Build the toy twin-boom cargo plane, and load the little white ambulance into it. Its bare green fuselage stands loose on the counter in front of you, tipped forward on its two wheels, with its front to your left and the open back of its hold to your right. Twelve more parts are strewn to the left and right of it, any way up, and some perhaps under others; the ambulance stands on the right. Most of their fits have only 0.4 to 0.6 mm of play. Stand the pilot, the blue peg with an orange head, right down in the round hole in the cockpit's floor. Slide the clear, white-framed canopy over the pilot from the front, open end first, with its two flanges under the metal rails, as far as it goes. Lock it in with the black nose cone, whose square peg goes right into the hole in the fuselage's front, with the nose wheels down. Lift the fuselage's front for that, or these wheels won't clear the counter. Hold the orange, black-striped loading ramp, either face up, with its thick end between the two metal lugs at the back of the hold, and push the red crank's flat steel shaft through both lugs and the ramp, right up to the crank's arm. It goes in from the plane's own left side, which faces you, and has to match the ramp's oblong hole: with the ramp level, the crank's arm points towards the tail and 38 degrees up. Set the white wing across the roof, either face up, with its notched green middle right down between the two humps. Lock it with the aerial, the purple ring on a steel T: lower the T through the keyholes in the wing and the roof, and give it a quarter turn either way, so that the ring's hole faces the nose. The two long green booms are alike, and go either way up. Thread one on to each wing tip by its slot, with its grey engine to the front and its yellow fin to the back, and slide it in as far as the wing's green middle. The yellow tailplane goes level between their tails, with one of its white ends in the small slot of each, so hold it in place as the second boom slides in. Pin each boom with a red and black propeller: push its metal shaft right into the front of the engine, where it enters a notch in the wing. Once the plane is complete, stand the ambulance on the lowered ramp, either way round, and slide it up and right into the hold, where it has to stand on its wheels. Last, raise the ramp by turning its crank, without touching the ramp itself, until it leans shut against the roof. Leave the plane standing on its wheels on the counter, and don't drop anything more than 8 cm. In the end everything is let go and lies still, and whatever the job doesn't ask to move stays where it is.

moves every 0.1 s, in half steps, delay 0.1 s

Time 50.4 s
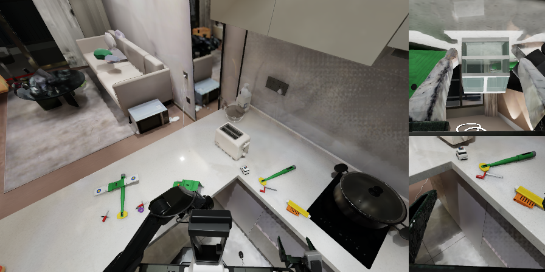C546 R583690298504518598600501496101 L461738351441567545439499421065

hold
hold
hold
L500500500500500500465
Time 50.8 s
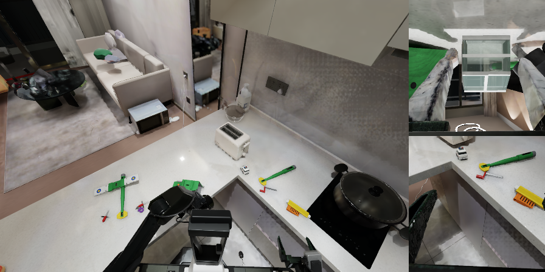C546 R583690298504518598600501496101 L461737352441567545439499421065

L500500500500500500465
L500500500500500500477
L500500500500500500488
L500500500500500500487
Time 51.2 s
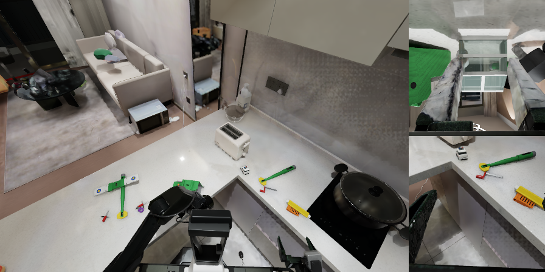C546 R583690298504518598600501496101 L461737352441567545439499421044

L500500500500500500487
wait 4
R494488506500494498487 L500492502
R487476513498490498487 L500482502
R470450534494478496492 L494456508495498488490
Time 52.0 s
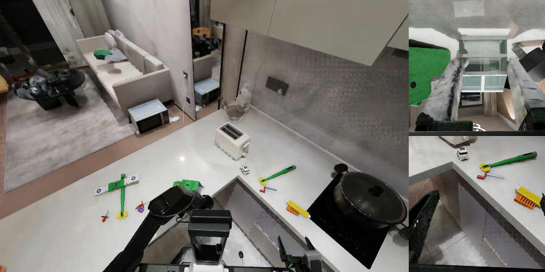C546 R582689299501518598600501498093 L461737352441567545439499421044

R459430551492470494500 L491436517491494477490
R448426573488464493500 L480418531486488459490
R441434588484460493500 L472416542481486447490
R444450603482464493500 L465422550481482443490
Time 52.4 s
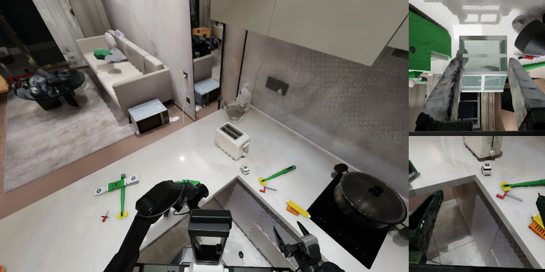C546 R573674308481519596598497520089 L459727354454582534442501419044

R432462610482460495500 L463432550480482441490
R427484615482460495500 L463454548476482441490
R427496619484462495500 L461468548477482443490
R423516619486462495500 L461484550477480443490
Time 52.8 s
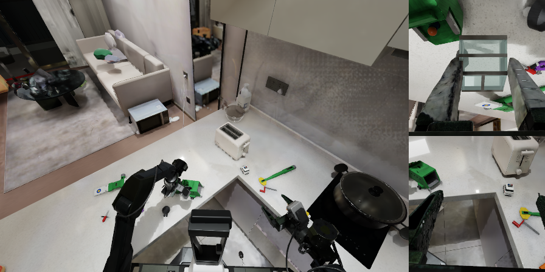C546 R561664326458524588590495544089 L454716362491599514452508412044

R421528619488464495500 L461498550475482443490
R417548613486464495500 L459518549473482446490
R412558609488466497500 L457532549471482446490
R412574601488466497500 L459544547473484448490
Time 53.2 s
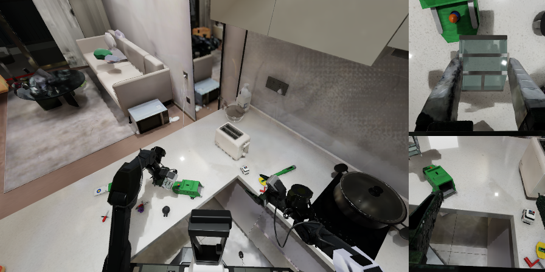C546 R547665346439528574576494565089 L449714371532595498465509407044

R409584594490466497500 L461552544473484450490
R411598583490468497500 L467552524472486434490
R408606576490468499500 L470550508475488417490
R409616561490468499500 L478552501478486437490
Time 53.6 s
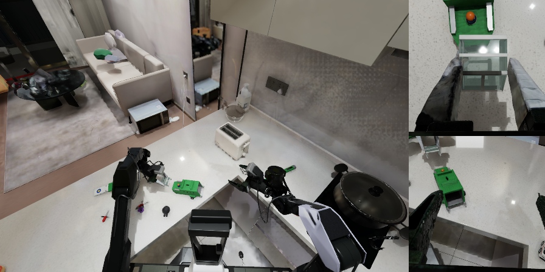C546 R531675362425529559560494580089 L444720377571569487475507403044

R411622553492470498500 L490556505484486463490
R414630539492472498500 L512532499493496480490
R416634531492472500500 L518514499495500490490
R419640517492472500500 L514506497
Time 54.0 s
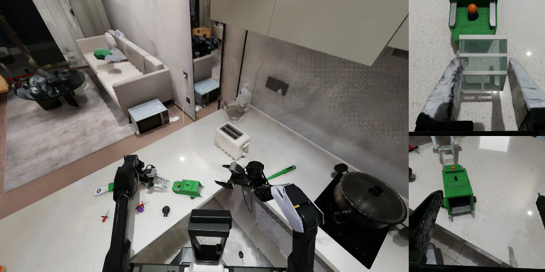C546 R515692371414529543543495590089 L442728378587548488484504401044

R422644509492472500500 L510504497
R426640498492474500500 L506504498
R430636494494476500500 L504504498
R432610494494484500500 L504504498
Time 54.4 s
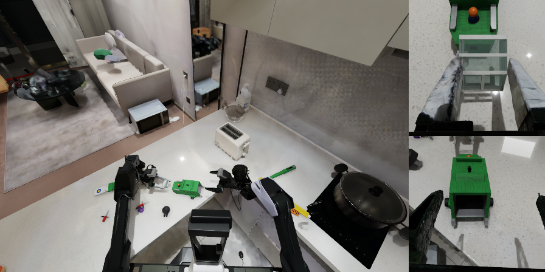C546 R501713373408528527527496596089 L443728378587548488484504401044

R436588496494490498500 L504504498
R452554497496494498500 L504502498
R466530500
R484516501
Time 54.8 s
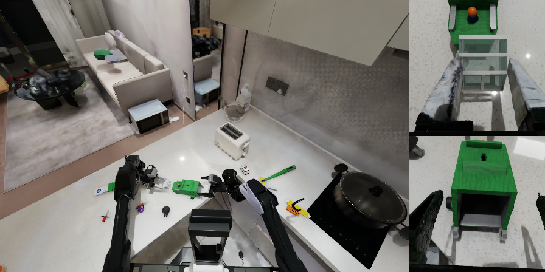C546 R491726372406528520520498598089 L443728377587547487483503401044

R494506500
R498504498
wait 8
R492500500
R482498501498500502500
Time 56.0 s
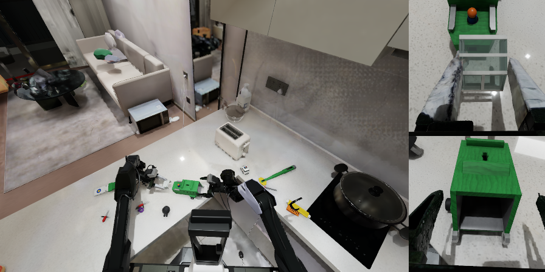C546 R490727373406529520520498598089 L443728377587547487483503401044

R466498502
R454502503500498504500
R450508503
R452516505
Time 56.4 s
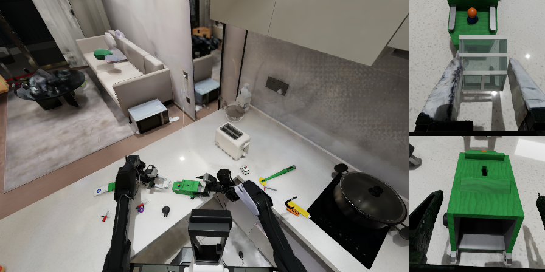C546 R483726374406527520520499598089 L443728377587547487483503401044

R464516504
R476514501
R490508499
R496504500
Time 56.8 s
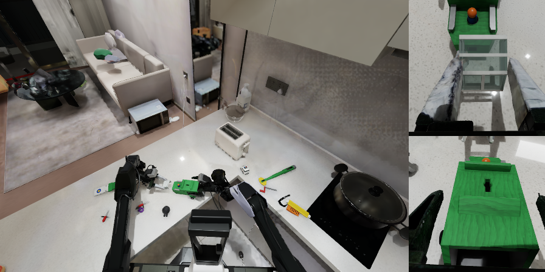C546 R477728374406527519520499598089 L443728377587547487483503401044

hold
hold
hold
hold
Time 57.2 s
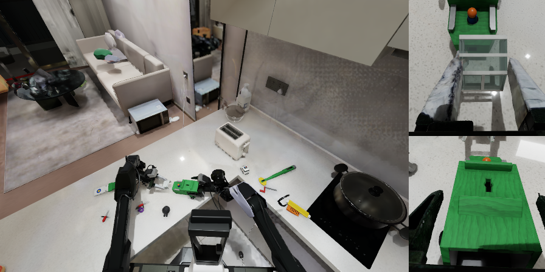C546 R477728374406527519520499598089 L443728377587547487483503401044

R500500500500500500464
R500500500500500500464
R500500500500500500477
R502500502500502500488
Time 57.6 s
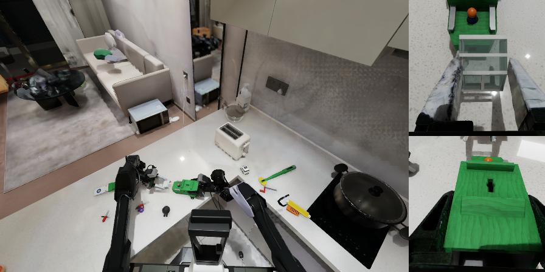C546 R477728374405527518519500598066 L443728377587547487483503401044

R502500502500502500488
R502500502500502500488
hold
hold
hold
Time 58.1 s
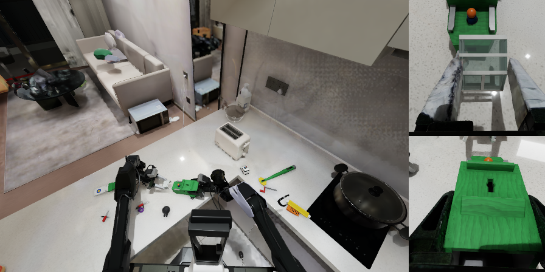C546 R477728374405527519519500598066 L443728377587547487483503401044

hold
L506502500
L512502499496500500490
L524498497496502496490
L532496496498504494490
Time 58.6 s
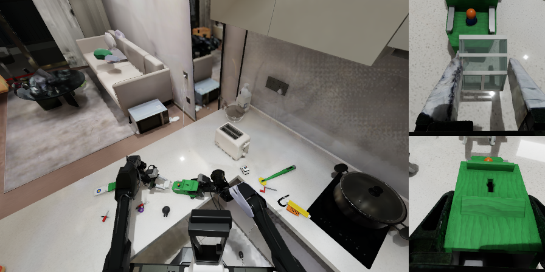C546 R477728374405527519520500598066 L445728377587547486484502401044

L529506508502506528490
L523514523506506560490
L519494523512506541490
L517488513511506511490
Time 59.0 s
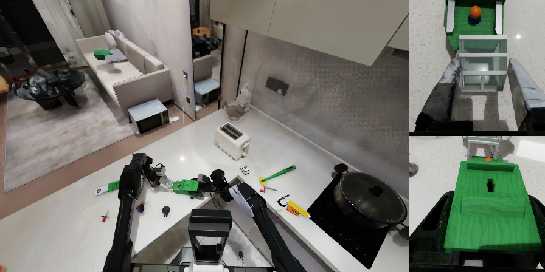C546 R477728374406527519520500598066 L449730379575564483481497402044

hold
L492508500
L492506500
L494502502
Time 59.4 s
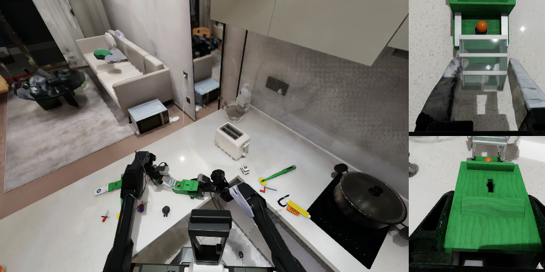C546 R477728374406527519520500598066 L451729379573566483479498402044

L496500502
hold
hold
hold
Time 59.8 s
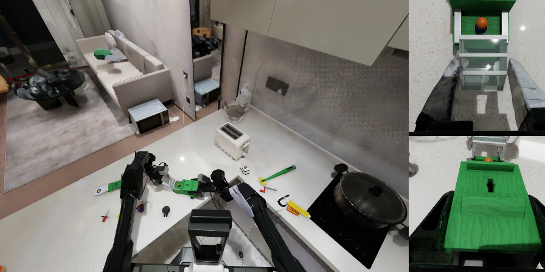C546 R477728374406527519520500598066 L451729380573566484479499402044

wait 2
L498504500
L494508500
L494512500
L498516500
L506512498
L514506497
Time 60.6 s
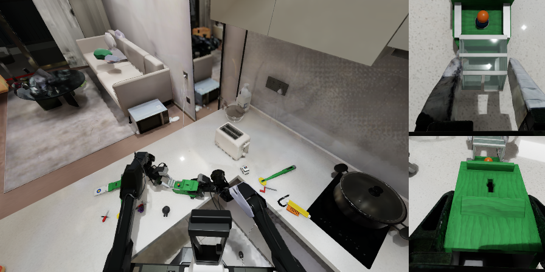C546 R477728374406527519520500598066 L450731380573567484480499402044

L520504495
L524504495
L524504493
L523504491
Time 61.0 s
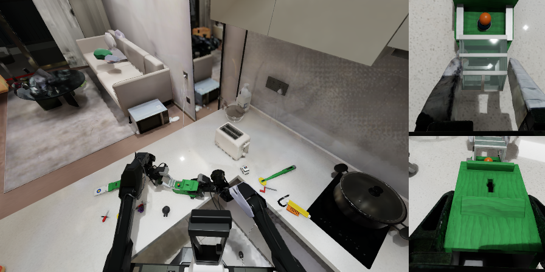C546 R477728374406527519520500598066 L451731380573567486481500402044

L523504491
L524504493
L522504493
L521506491
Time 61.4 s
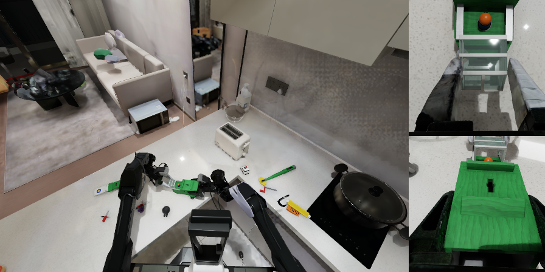C546 R477728374406527519520500598066 L451731380572568486482500402044

L521506491
L522504493
L522504493
L522506493
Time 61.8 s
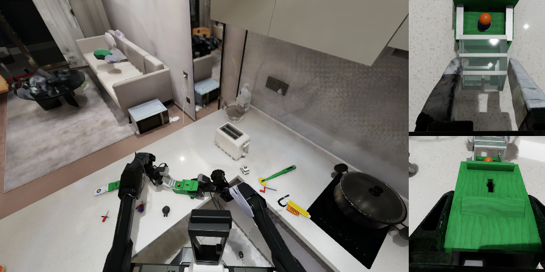C546 R477728374406527519520500598066 L451731380572568486481499402044

L512506495
L500506498
L488506501
L490506501
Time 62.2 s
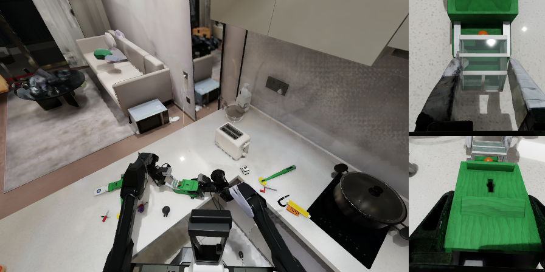C546 R477728374406527519520500598066 L455731379573566484479500402044

L490506501
L492506500
L492506500
L494504500
L494504500
L494504500
L494504500
L496504500498500504508
L500504500
L506504500498500508500
L512504499499500510500
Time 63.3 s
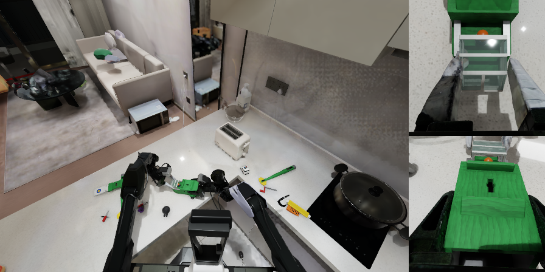C546 R477728374406527519520500598066 L455731379573567484480498402044

L520502497500502508500
L524502495
L530500494
L538500492
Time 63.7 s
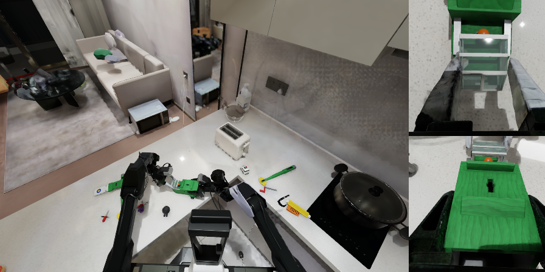C546 R477728374406527519520500598066 L455731379570570484482496402044

L540498492502506498500
L542498492504508496500
L538498494502508496500
L528494494
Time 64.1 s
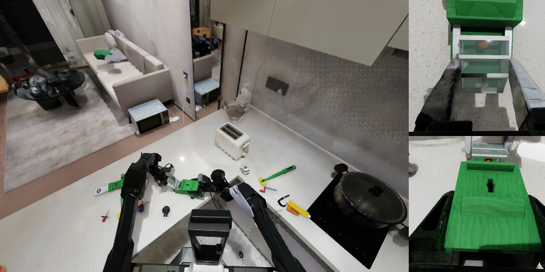C546 R477728374406527519520500598066 L457732379569571484481497402044

L526494494502504496500
L526494494502504496500
L526494494502504496500
L526494494502506496500
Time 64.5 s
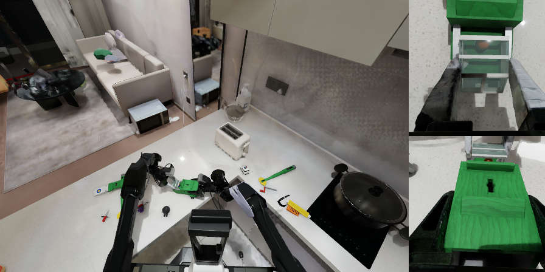C546 R477728374406527519520500598066 L457732379569571485482497402044

L526494494502506496500
L526494494502506496500
L526494494502504496500
L526494494502504496500
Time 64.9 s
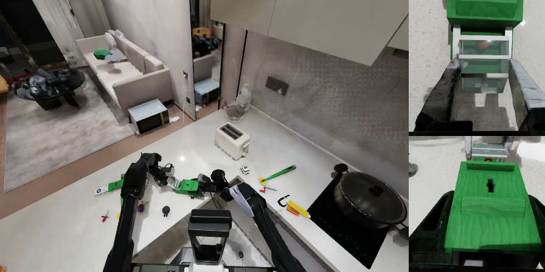C546 R477728374406527519520500598066 L457732379569571485482497402044

L526494494502506496500
L526494494502506496500
L526494494502506496500
L526494494502506496500
